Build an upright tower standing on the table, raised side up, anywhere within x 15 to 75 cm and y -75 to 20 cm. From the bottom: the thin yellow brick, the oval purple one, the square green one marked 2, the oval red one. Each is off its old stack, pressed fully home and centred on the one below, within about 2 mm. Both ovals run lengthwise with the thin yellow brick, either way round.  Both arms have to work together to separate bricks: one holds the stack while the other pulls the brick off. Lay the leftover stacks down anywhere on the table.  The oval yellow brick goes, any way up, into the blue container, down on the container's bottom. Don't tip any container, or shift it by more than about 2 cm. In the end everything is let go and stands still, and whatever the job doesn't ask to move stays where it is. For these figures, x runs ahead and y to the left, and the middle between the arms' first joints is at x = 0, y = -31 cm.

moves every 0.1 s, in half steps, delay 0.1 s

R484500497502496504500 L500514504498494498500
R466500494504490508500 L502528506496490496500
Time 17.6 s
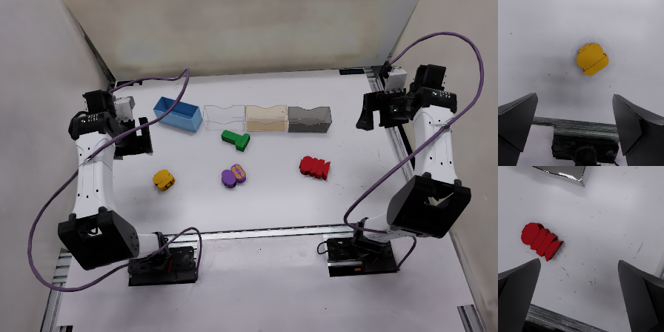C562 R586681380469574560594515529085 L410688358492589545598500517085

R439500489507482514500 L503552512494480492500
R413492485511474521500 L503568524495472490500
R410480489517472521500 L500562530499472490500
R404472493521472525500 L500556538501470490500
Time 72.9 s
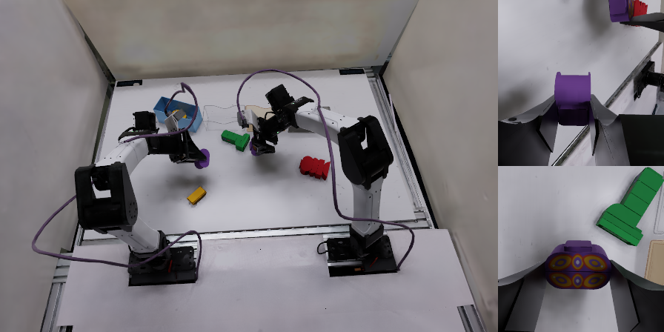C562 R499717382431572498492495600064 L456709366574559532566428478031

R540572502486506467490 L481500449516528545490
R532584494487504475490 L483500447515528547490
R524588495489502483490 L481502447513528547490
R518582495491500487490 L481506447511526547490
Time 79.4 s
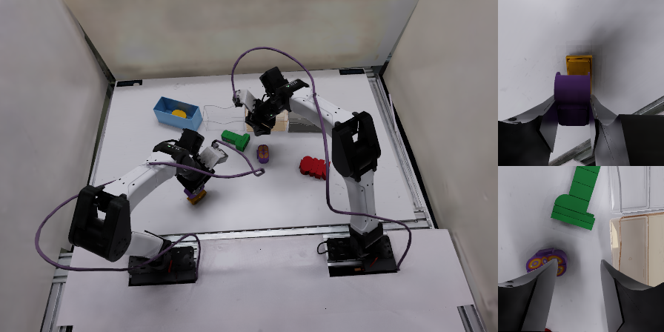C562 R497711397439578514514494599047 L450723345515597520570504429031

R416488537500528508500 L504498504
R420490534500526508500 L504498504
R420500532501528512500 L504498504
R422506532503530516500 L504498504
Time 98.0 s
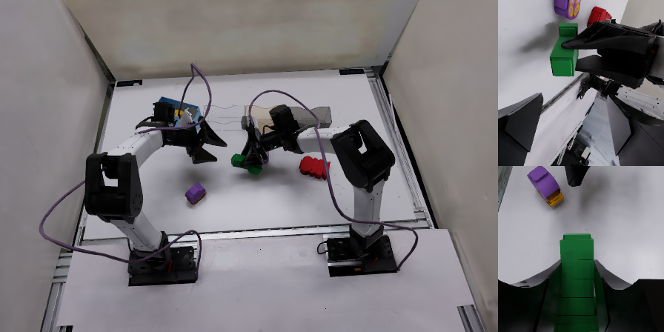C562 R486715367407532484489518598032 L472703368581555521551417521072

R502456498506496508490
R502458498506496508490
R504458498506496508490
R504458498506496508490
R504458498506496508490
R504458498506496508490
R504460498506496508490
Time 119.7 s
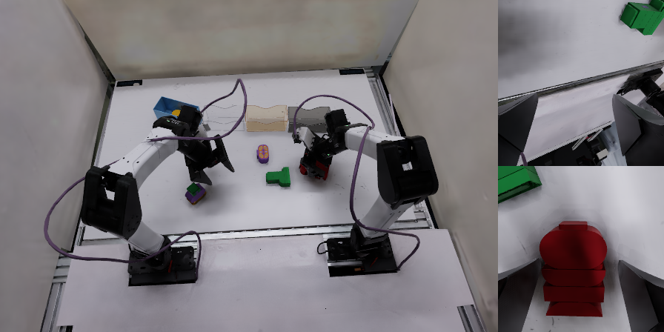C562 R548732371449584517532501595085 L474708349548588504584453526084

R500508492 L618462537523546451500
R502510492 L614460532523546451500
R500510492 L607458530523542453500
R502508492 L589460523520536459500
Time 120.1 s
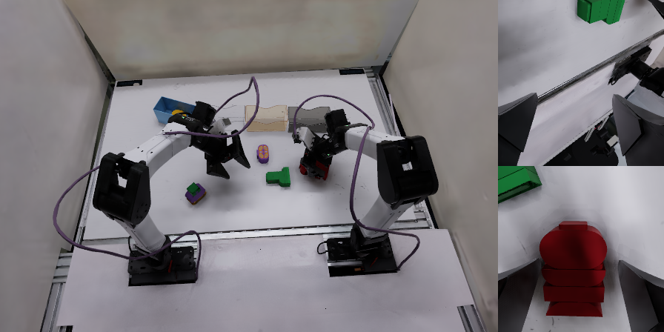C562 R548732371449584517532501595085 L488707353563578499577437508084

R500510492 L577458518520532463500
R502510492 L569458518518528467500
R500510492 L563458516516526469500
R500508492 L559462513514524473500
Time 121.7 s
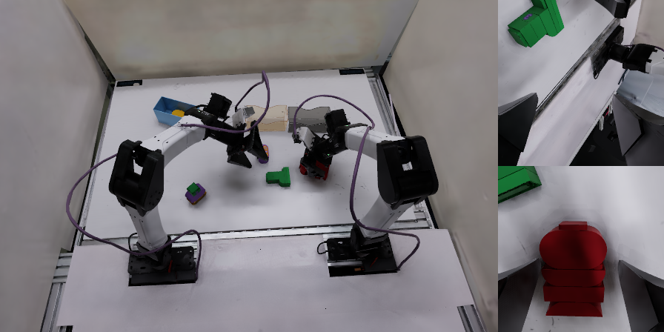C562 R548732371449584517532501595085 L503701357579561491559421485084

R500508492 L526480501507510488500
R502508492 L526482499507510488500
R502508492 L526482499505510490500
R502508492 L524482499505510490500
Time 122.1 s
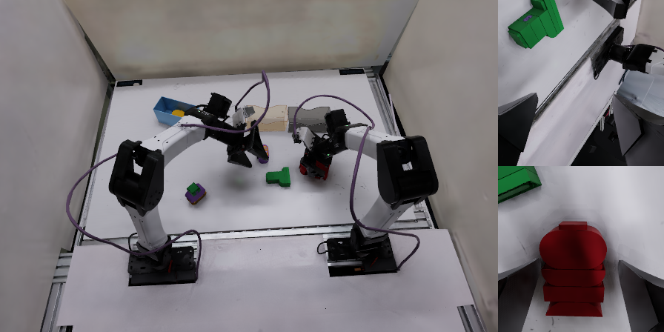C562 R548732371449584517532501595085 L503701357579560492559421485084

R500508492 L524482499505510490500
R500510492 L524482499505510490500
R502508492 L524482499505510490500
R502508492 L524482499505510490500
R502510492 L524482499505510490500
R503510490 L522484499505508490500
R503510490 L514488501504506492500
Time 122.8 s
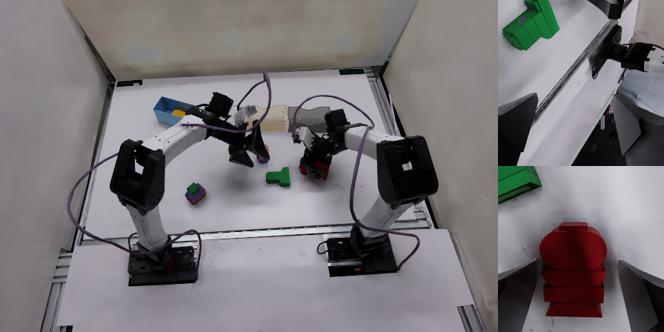C562 R548732371449584517532500595085 L505700357580559490557420483084

R503510490 L506492502502504496500
R505510490 L502496502
R505510490 L502496502
R505508490
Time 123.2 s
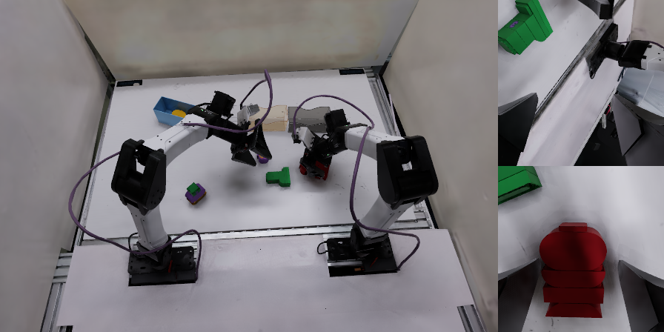C562 R548732371449584517532500595085 L506698357581557490555419480084

R504508492
R504508492
R504508492
R504508492
R504508492
R504508492
R504506494
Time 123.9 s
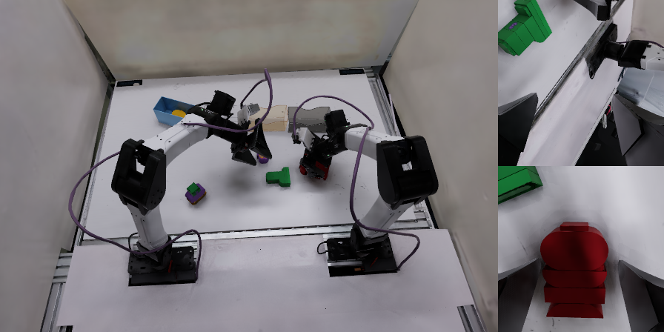C562 R548732370449585516532501595085 L506698357582557490554418480084

R502504496
hold
hold
hold
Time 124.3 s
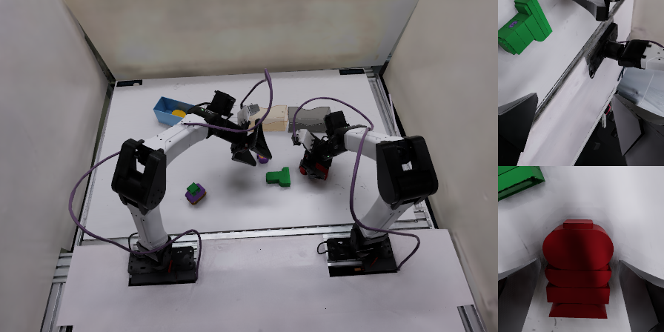C562 R548733369450585516532501595085 L506698357581557489554418480084

hold
R500498502502500500463
R500498502502500500463
R500498502502500500473
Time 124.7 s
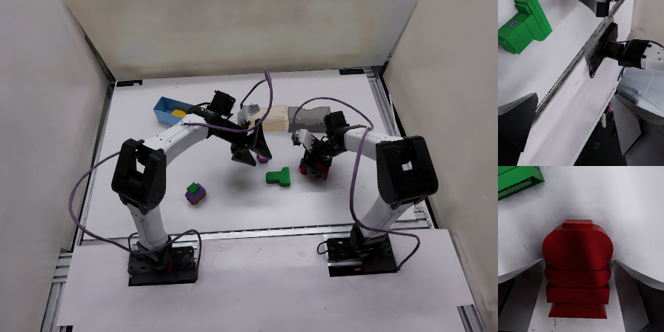C562 R548733369450585516532501595069 L506698357581557489554418480084

R500498502502500500486
R500498502502500500486
R500498502502500500486
L508508498
L518514495
R502490502 L526520493
R502480500 L531524492
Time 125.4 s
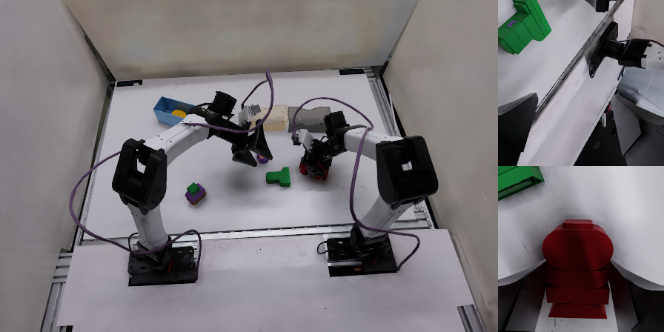C562 R548733369450585516532501595063 L507699356581557488554418480084

R504460498 L520522497
R506440498502500504490 L508522500500494502500
R498422494505500512490 L498524504498492502500
R492410496511500523490 L496524502498492504500
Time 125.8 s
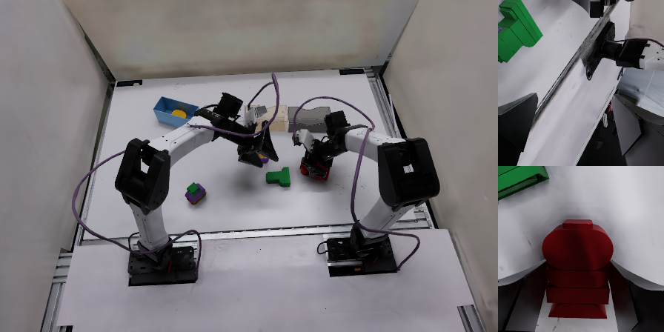C562 R549731368451586516532501595063 L511698355582555488552418478084

R471412484516500535490 L494524502498494504500
R456418472516500543490 L494522502498494504500
R437434452513500547490 L494522502498494504500
R423444448511500549490 L494522500498494504500
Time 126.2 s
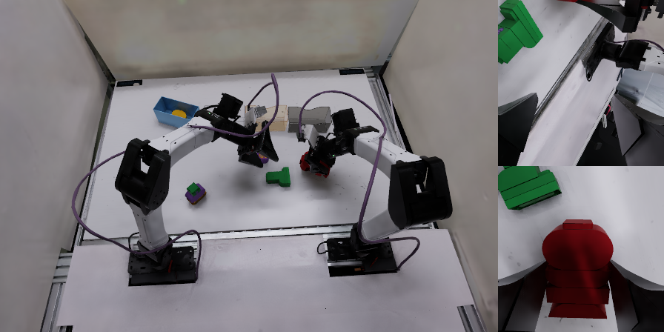C562 R547721366442578523533496594063 L511699355583555488552417478084

R432454468510500541490 L494522500498494504500
R425452472512498543490 L494522500498494506500
R425452476512500541490 L492522500498494506500
R429456472512500539490 L492522500498494506500
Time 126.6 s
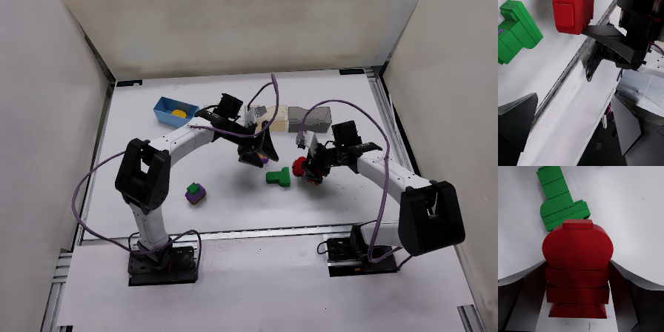C562 R539717358431567527534497594063 L512699356583555488552417478084

R433450476512500537490 L492522500498494506500
R443448489512502535490 L494522500498494506500
R448454491510500531490 L492522500498494506500
R454458491511500527490 L494518500498494504500
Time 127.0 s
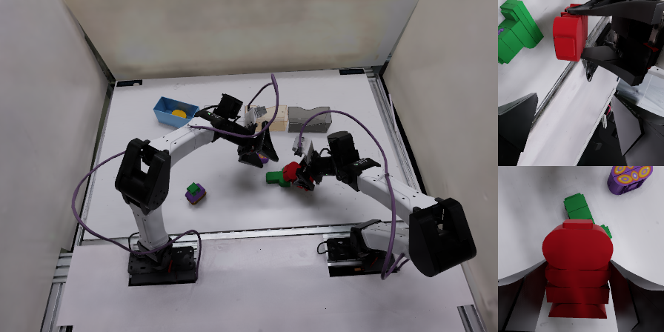C562 R531715353423557530535497594063 L511699355582555488552417479084

R460460494509500525490 L494516502500496504500
R470464498509500521490 L494514502500496504500
R476464503509502519490 L496514504
R478466505509502517490 L496514504500496504500
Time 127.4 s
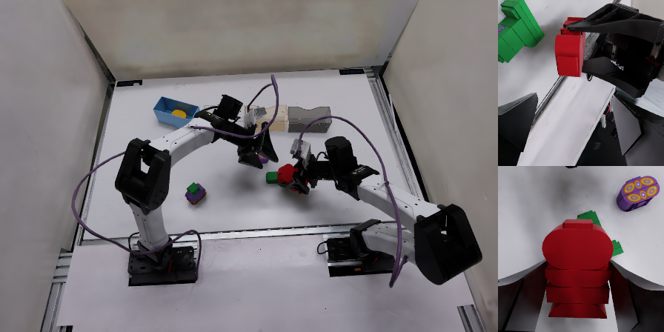C562 R526713350419550530534498594063 L511700355582555488552417479084

R476468501509502515490 L496514504
R476468503509502515490 L496514504
R482470505509502513490 L496514504
R487472509509504511490 L496514502
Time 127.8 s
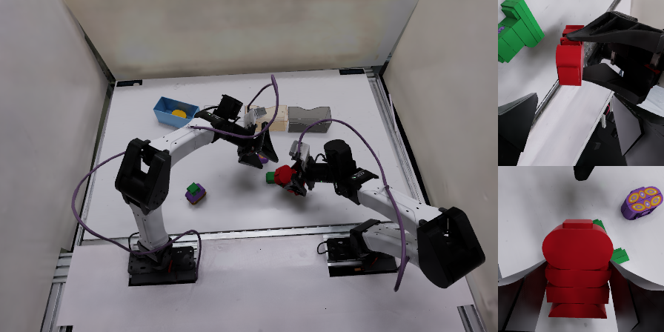C562 R523712348417546531534499594063 L511700355582555488553417479084

R491474512508504508490 L496512502
R493476512508502508490 L498508502
R493476512508502506490 L498504502
R495478512508502506490
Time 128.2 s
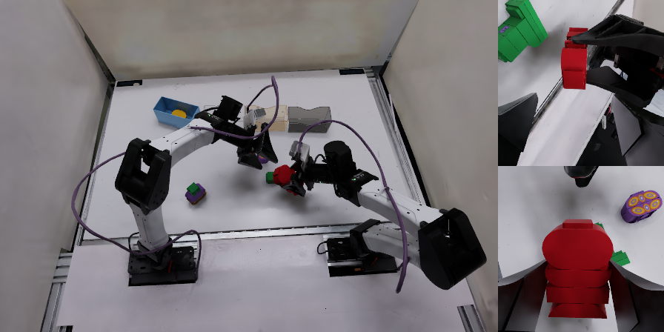C562 R523711348416545532535499594063 L511701355582556488554418480084

R495478512508502506490
R495478512506502506490
R495478512506502506490
R495478512506502506490
R495478512508502506490
R495478512508500506490
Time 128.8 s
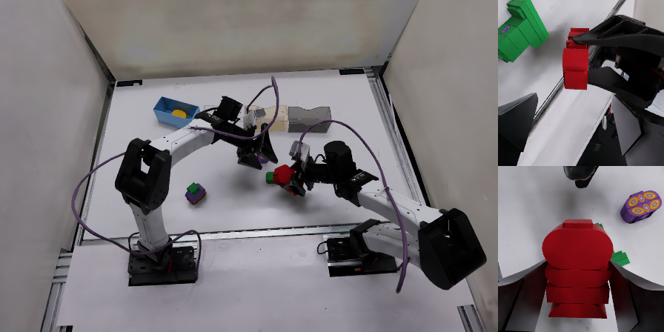C562 R523711348416544532535499594063 L511701355582557489554418480084

R495478512508500506490
R495480512508500504490
R495478512508500504490
R495480512508500504490
R495480512508502506490
R495480512506500506490
R495480512508500504490
R495478512506500504490
R493478510506500504490
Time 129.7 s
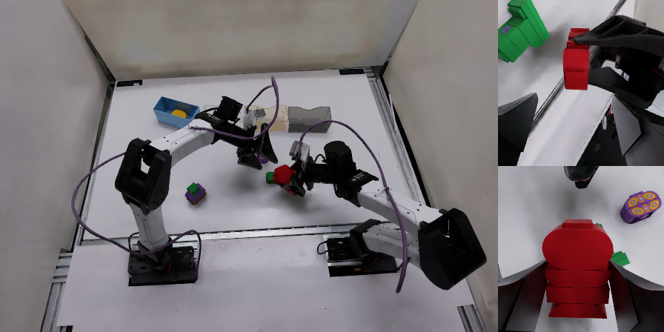C562 R523711348416544532535499594063 L511702355582557489554418480084

R495478512506500504490
R495478512506500504490
R495478512506500504490
R495478512506500504490
R495478512506500504490
R498490506504500502490 L506506496500500498500
R500500498500500500490 L512514493498500496500
L525526487498500494500
L535528484498500494500
L533520488500500494500
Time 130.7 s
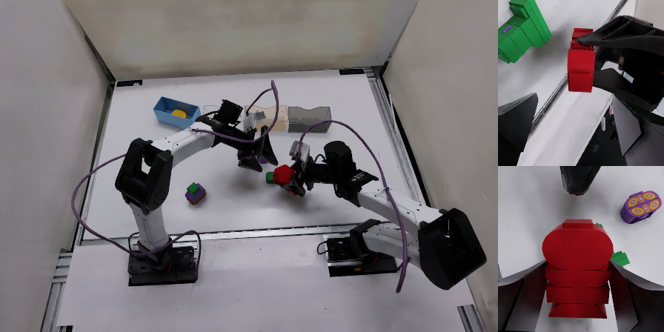C562 R523711348416544532535499594063 L512704354582556489554418482084

L534518494
L532516500
L526514503
L524516499
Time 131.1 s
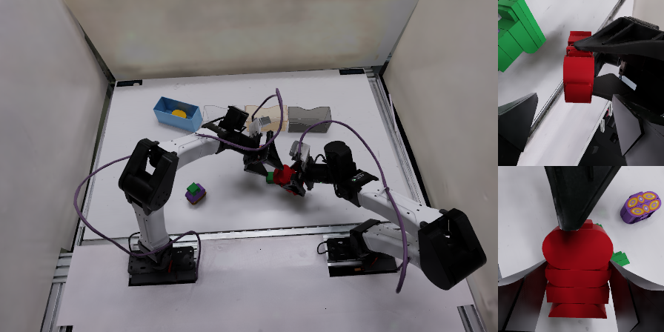C562 R523711348416544532535499594063 L516707352583554488552417482084

L522516499
L518514499
L518514499
L518514499
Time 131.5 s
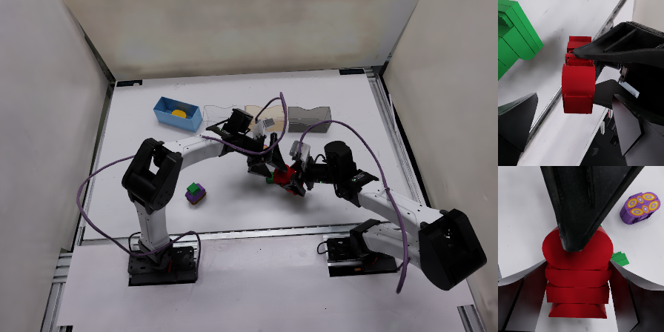C562 R523711348416544532535498594063 L519709351583554489552417482084

L518514499
L516514497
L514514497
L510510501
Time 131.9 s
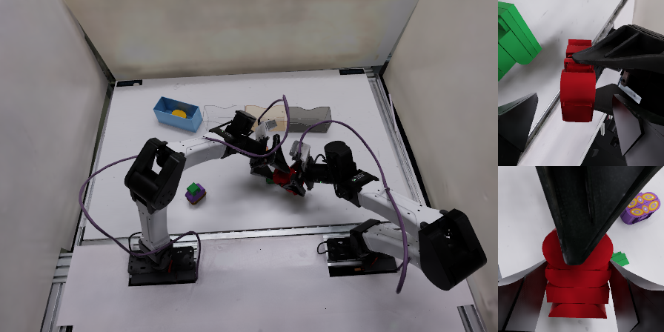C562 R523711348416544532535498594063 L521710351583554489552417482084

L508508502
L504506502
L504506502
L504506502
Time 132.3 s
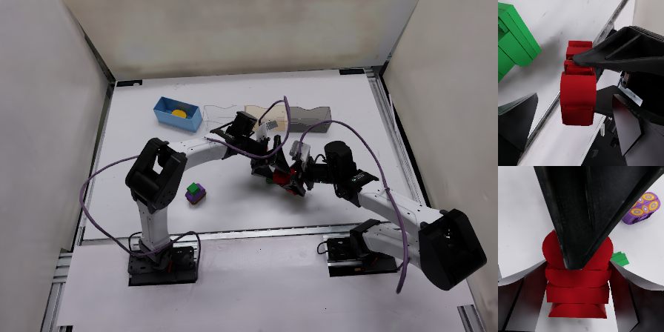C562 R523711348416544532535498594063 L522710351583554489552417482084

L504506502
L504506500
L504506500
L504506500
L502504500
L502504500
L502504500
L502504500
L502504500
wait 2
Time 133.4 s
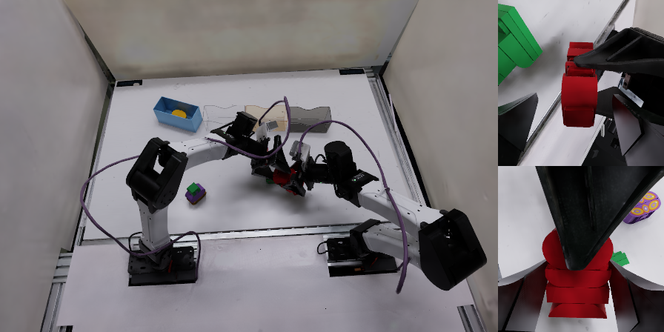C562 R523711348416544532535499594063 L522711351583554489552417482084

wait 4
L500496500
L500492502
L500492502500502500460
L500492502500502500460
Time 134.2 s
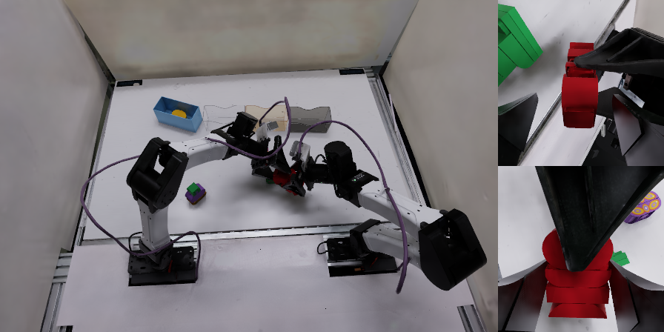C562 R523711348416544532535499594063 L522711351583554489552417482078

L500492502500502500460
L500492502500502500470
L500492502500500500475
R496494504 L496496502498500500485
